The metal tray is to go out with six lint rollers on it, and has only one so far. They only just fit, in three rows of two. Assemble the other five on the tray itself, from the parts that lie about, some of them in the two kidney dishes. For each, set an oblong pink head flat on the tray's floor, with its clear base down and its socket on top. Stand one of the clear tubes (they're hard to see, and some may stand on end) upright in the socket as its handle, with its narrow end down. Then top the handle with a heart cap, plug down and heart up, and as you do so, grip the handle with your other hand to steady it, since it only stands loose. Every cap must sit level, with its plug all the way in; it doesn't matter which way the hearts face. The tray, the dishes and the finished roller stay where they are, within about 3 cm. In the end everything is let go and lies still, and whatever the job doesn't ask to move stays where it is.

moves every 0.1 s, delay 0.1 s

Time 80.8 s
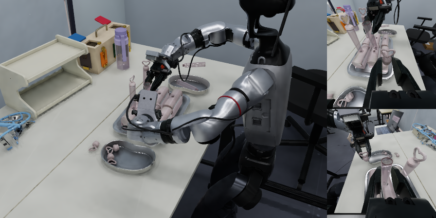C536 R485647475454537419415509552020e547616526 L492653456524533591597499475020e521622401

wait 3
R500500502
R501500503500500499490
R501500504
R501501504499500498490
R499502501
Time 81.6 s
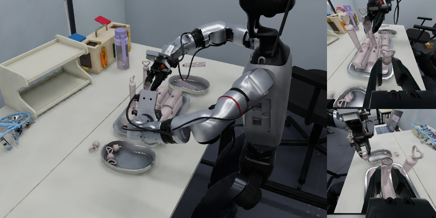C536 R485647477454538419415509552020e547616526 L492653456524533591597499475020e521622401

R496503499
R495503497
R495504497
R496504498
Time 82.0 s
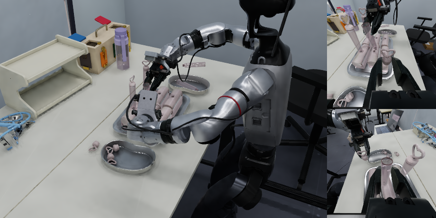C536 R484648476455538419415510552020e546617525 L492653456524533591597499475020e521622401

R497504498
R498503499
R499503499
R499503499
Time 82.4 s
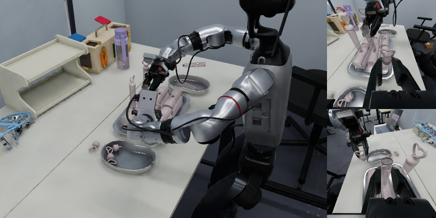C536 R483650476454538419416511553020e545618524 L492653456524533591597499475020e521622401

R499503499
R499503499
R500503499
R500503499
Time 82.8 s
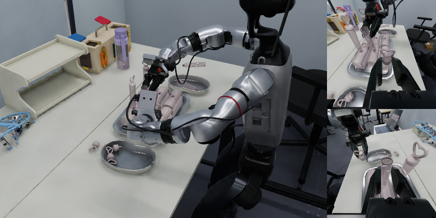C536 R483650476454537419416510553020e545619523 L492653456524533591597499475020e521622401

R500503499500500500490
R502503500499500502490
R503503501497500504490
R505501501495499507490
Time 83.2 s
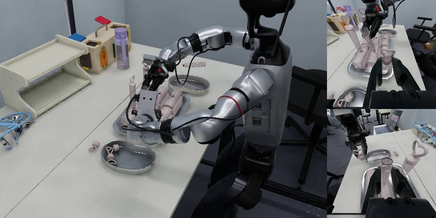C536 R483651476453536419416510553020e545620523 L492653456524533591597499475020e521622401

R505498502494499510490
R505499501496499507490
R505498501496499507490
R506499502495499508490
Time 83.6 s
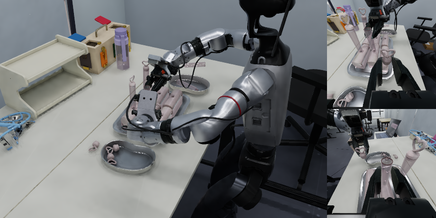C536 R484651477451527417415505552020e548623526 L492653456524533591597499475020e521622401

R505499501495500507490
R503499500498500504490
hold
hold
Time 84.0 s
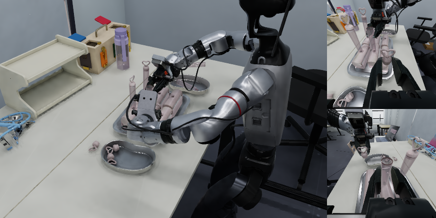C536 R486651478449520416415502552020e549625527 L492653456524533591597499475020e521622401

hold
hold
L498495508499501498490
L496489515499501497490
L494477529497501493490
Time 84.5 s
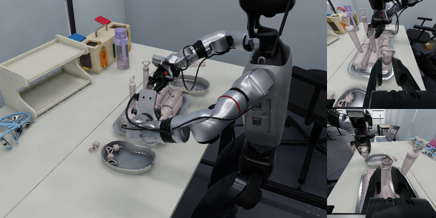C536 R486651478449520416415501552020e549625527 L491652457524533591597498475020e520622402

L494470539495502490490
L496466543494503489490
L498469540492502488490
L497487531493501490490
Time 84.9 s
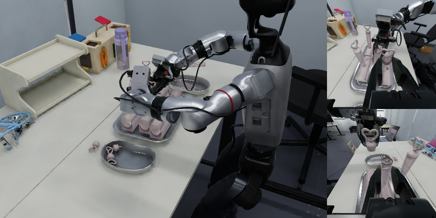C536 R486651478449520416415501552020e549625527 L489640471530534589595489472020e515618408

L494504525494500493490
L495513515496500496490
L495509507
L498504503
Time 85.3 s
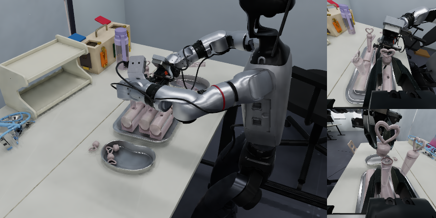C536 R486651478449520416415501552020e549625527 L488640479533536587594480473020e511618415

L500501503
L501500502
L501499502
L502499502
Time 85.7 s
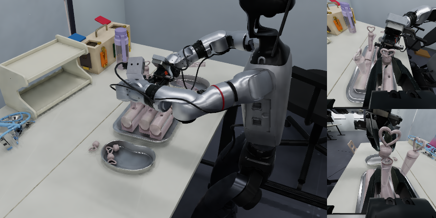C536 R486651478449520416415501552020e549625527 L487641479532537587594480474020e511618416

L502499502
L502499502
hold
hold
hold
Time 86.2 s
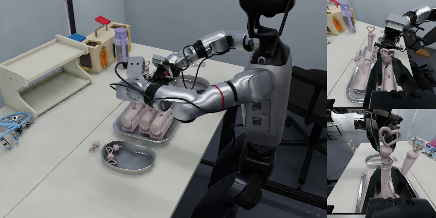C536 R486651478449520416415501552020e549625527 L487640479533537587594480473020e511618416

L500501502
L500503503
L499505503
L499506501
L499507500
L499507499
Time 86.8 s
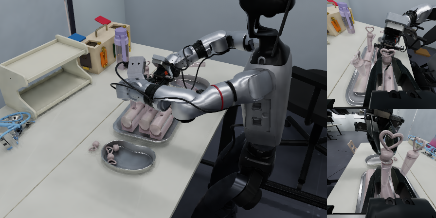C536 R486651478449520416415501552020e549625527 L488641481534537587594481472020e510619417

L499507500
L499507499
L499506500
L498505500
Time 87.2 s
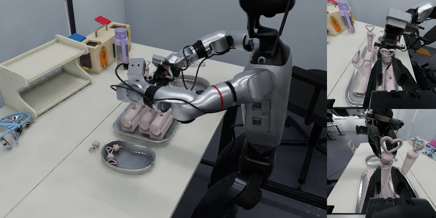C536 R486651478449520416415501552020e549625527 L487642481533537587594481472020e510619418

L499505501501499500490
L499505501502499501490
L499505501507499504490
L499506499510499506490
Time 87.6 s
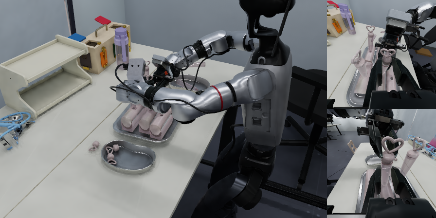C536 R486651478449520416415501552020e549625527 L487643481533535588594484471020e510620418

L500506499513499508490
L501507498513499508490
L501506499508499505490
L500506499
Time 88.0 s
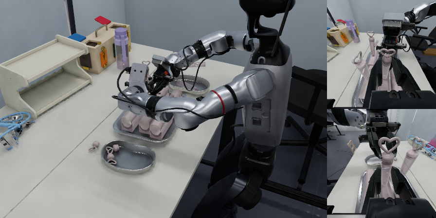C536 R486651478449520416415501552020e549625527 L487643481530523593595499470020e512624416

L500507499
L501507499
L501507499
L501507499
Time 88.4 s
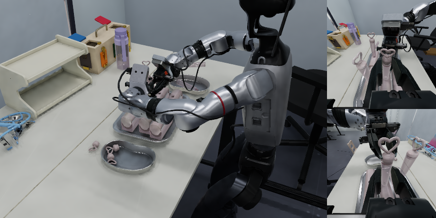C536 R486651478449520416415501552020e549625527 L487643481529522593595501470020e512625416

L501506499
L501506499
L501506499
L501505499
L501505499
L501505499
L501505499
L501505499
L501505499
L501505499
L501505499
L501498499
L501490499
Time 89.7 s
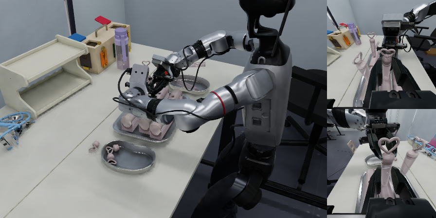C536 R486651478449520416415501552020e549625527 L487643481529521593595501470020e512625415

L502487497492500494490
L503485494488500491490
L505484494485501489490
L506486494484501487490
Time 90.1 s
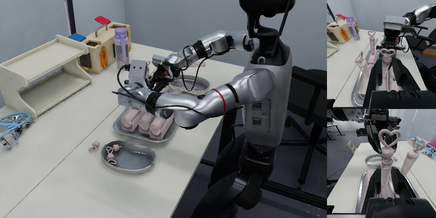C536 R486651477449520416415501552020e549626527 L487640479530531590596490472020e512621415

L504490497490501491490
L501495498496500496490
L499500500
L498500503
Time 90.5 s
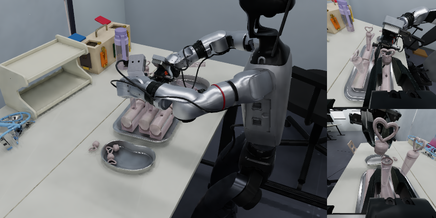C536 R486651477449520416415501552020e549626527 L488639478534539586594477473020e511617415

L498500503
L498500503
L498500502
L498500502
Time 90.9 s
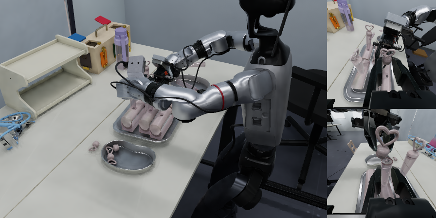C536 R486651478449520416415501552020e549626527 L488641479534539586593477473020e511618416

L498498502
L498497502
L498496501
L499495501
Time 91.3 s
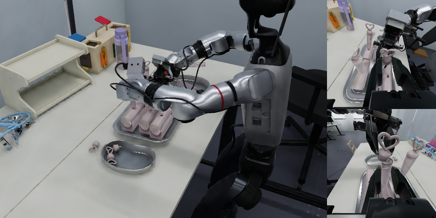C536 R486651478449520416415501552020e549626527 L488642480534539586594477474020e511618417

L500495501
L500495501
L500495501
L500496501
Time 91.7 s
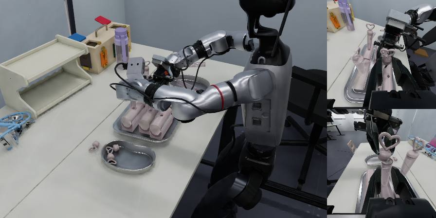C536 R486651478449520416415501552020e549625527 L487642480534539586594477473020e510618417

L500496501
L499497500
L499498500
hold
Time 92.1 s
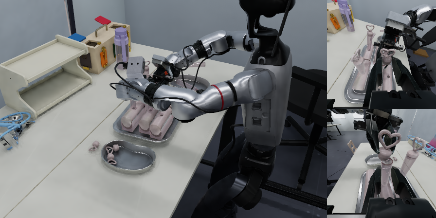C536 R486651478449520416415501552020e549625527 L488641480534538586594478473020e510618417

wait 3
L499500500501500501490
L499501501503500502490
L499504501
L499507501
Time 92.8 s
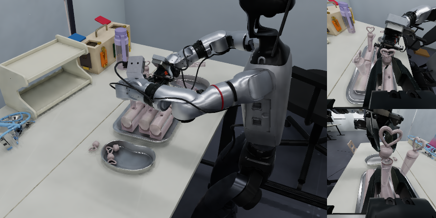C536 R486651478449520416415501552020e549625527 L487640480533537587594480472020e510618417

L499507501
L499507501
L500508500
L500508499
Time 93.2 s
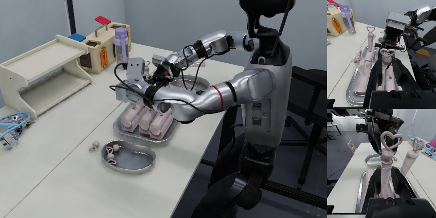C536 R486651478449520416415501552020e549625527 L487642480533535587594481472020e510620417

L499507500
L499506501
L499506501500500501490
L499505501502500502490
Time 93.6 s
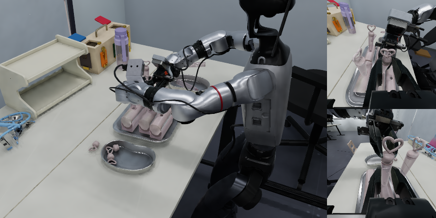C536 R486651478449520416415501552020e549625527 L486643481533535588594481472020e510621418

L500505501507500505490
L500505501510500507490
L501503500513500509490
L501502499514500510490
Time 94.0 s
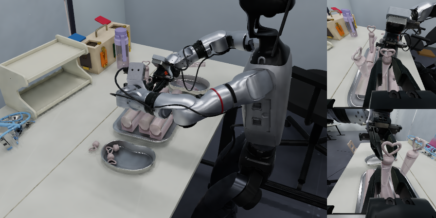C536 R486651478449520416415501552020e549625527 L486644481531529590595489471020e511623417

L501501500510500507490
L500501500504500504490
hold
L500502500
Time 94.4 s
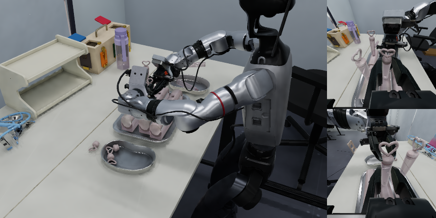C536 R486651478449520416415501552020e549625527 L486644481530522593595499470020e512626416

L500502500
L500502500
L500502500
L500502500
L500502500
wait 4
R500500499500500500514 L501500500500500499514
R500500499500500500514 L501501500500500499511
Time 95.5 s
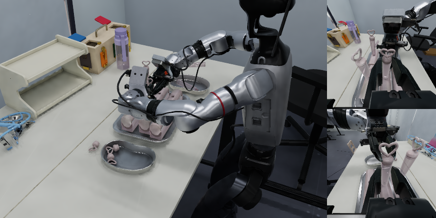C536 R486651478449520416415501552021e549625527 L486644481529522593596499470021e512626416

R500500500500500500510 L501500500500501499507
hold
hold
hold
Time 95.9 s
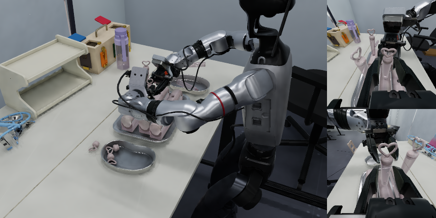C536 R486651478449520416415501552032e549625527 L486645481529522593595498470030e512627416

hold
hold
hold
R501497502 L499499497
R502494504 L498498493
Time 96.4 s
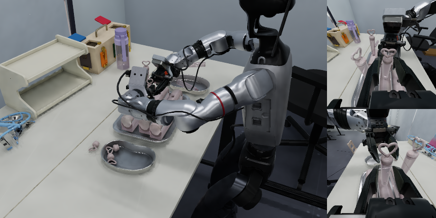C536 R486651478449520416415501552032e550625527 L486645480530522593595498470030e512626416

R507491509502501500500 L495497484
R511491513505502500500 L492495477499499501500
R518505518516505502500 L484506465491492503500
R525521518525507504500 L478518457483486505500
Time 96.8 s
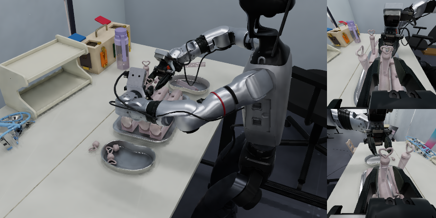C536 R488648482446523419416497554032e553621531 L484643475529524593596499471030e513625414

R533533527537507507500 L475532457475481507500
R538536532544505508500 L478542464471479508500
R539531542550500511500 L480545463469478509500
R538524549552496512500 L481544461469478509500
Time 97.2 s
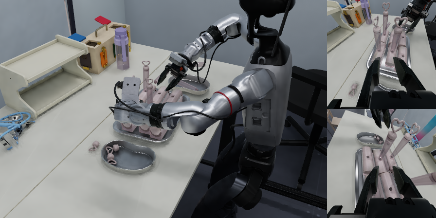C536 R498655493437549440423465553032e563613538 L475652461503550587600504494030e516621407

R534518556551493513500 L481540455469478510500
R531513556549490513500e539492506 L481538451468478511500
R526508553547486513500e537496504 L483534448469479512500
R522503555548484513500 L483529446470480512500
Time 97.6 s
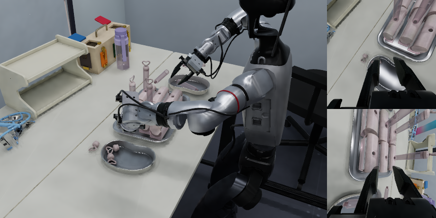C536 R509659513430565470429431516032e576606540 L468664446474575561597519517030e519616402

R518499554547482513500 L484526452475484510500
R520501554547481511500 L484525460478487508500
R520503554547479508500 L488522475486492505500
R519504555548478506500 L491520486492496503500
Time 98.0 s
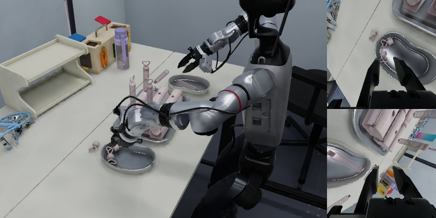C536 R515657532423563491444426462032e588604540 L462671434457583534590536525030e520616401

R521508557548477501500 L494512490496498501500
R522511559549477497500 L497507492497499501500
R526517563549476488500 L499504493497500500500
R529521565547476481500 L501504495
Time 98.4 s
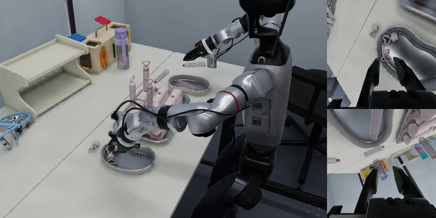C536 R521657552421561505464461415032e592604539 L460675432455584530589538526030e519618403

R535526564541477470500 L501504495
R540530563535480463500 L500503495
R544530558526484458500 L500502495
R544526552519488458500 L500502496
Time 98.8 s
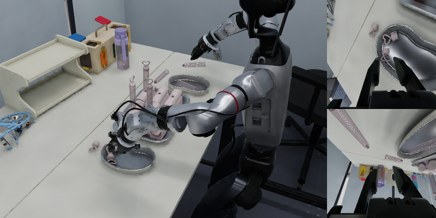C536 R529665571440579516489512401032e588605540 L460675432455584530589539525030e519618403

R542522545513493464500e474512503 L501502498
R538520537509496470500
R526516527506500481500
R513512518504500490500
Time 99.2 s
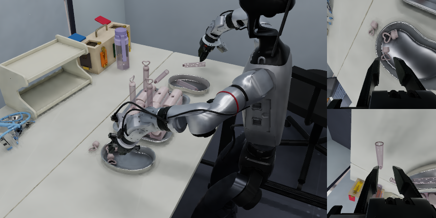C536 R539673583471593521508525403032e578609541 L460676431455585529589539525030e519618403

R512509513503502495500
R510504509503501497500
R509501506
R509502505
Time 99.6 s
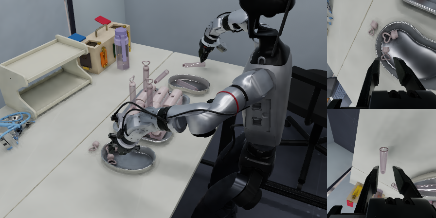C536 R540675585476594523509526404032e575612541 L460676431455585529589539525030e519618403

R509501506
R509501506
R508502505
R506502503
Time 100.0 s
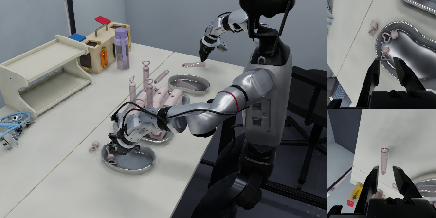C536 R541675586476594524509527404032e575612541 L460676431455585529589539525030e519618403

R504501501
hold
hold
hold
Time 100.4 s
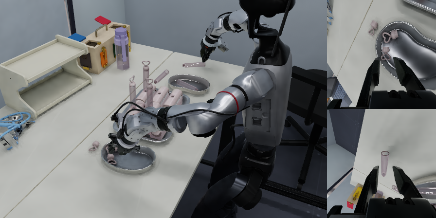C536 R543675586478594525509527404032e575612541 L460676431455585529589539525030e519618403

hold
R498507502 L497506502
R497512504500500501500 L495511504500499501500
R495512504 L495513504
R495507505500501503500 L495510503
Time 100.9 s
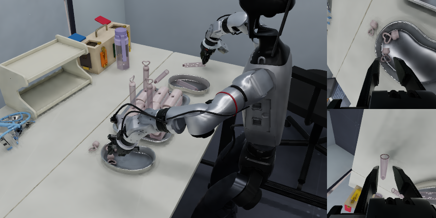C536 R543679587479595525510527404032e574614541 L459678432455584529589539526030e518620404

R494506503 L495509503
R497506504 L495508502
R497506503 L495507502
R497505503 L496507502
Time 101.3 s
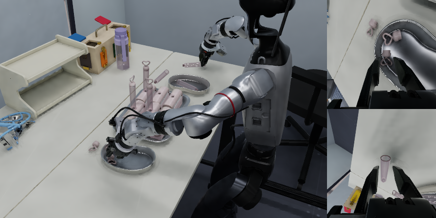C536 R542682588478594525510528404032e571618541 L458681433454584528588540526030e517622406

R496504502e491508497 L498507504
R498503504 L497506503
R500502503 L499504502
R501499504 L500502501
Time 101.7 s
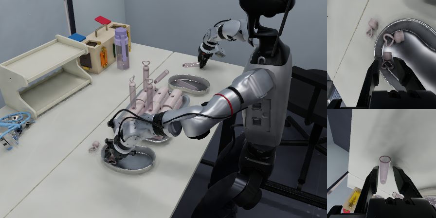C536 R540684588477594524510527404032e569621540 L456683433453584528588540526030e516624407

L501502501
L501502502
L501502501
L502502501
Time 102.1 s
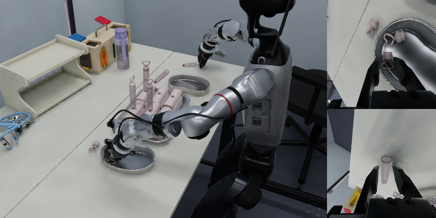C536 R540683589477594525509528404032e569622540 L456683433453584528588540526030e516624408

L502502502
L501501501
L501501501
L501501501
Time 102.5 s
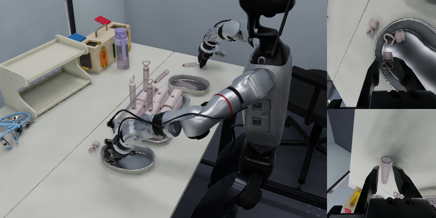C536 R541683589477594525509528404032e569622540 L456683433453584528588540526030e516624408

hold
hold
R500501500500500500477 L501501501500500499479
R500500500500500500477 L501501501500500499479
R500500500500500500487 L499500499500500500489
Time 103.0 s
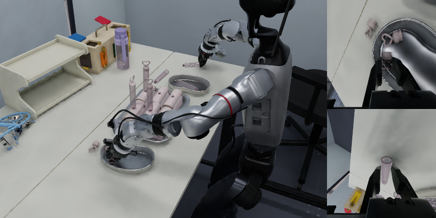C536 R541684589477594525509528404021e569622540 L457683434455584529588539526021e516625408

R500500500500500500490 L499499499500500501491
R500500500500500500490 L499499499500500501491
R500500500500500500490 L499499499500499501491
L499499498
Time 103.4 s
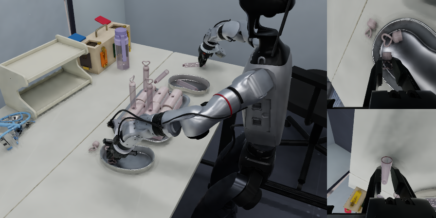C536 R541684589477594525509528404019e569622540 L456684434454584529588539526020e516625408

L499499498
hold
hold
R500497500 L501497500
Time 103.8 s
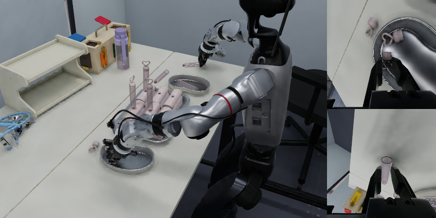C536 R541684589477594525509528404019e569622540 L456683433454584528588540526020e516624408

R500494499 L501494500
R492482493498504504490 L503484501500502500490
R485471489498508506490 L504474504500504502490
R469467477493519512490 L516463522496521508490
